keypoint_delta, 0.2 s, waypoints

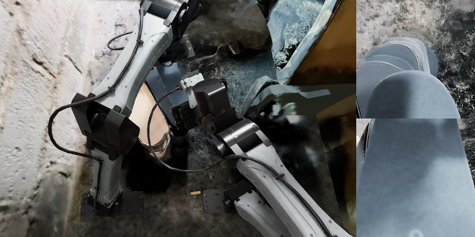R 34 545 235, -34 70 63, 88 0 47, 90. L -33 537 371, -11 96 26, 94 1 35, 97. Camera 717, 1 95 32, 100 -1 0

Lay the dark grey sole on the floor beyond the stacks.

R500499500536501519464501480 L494489509494490528488493518
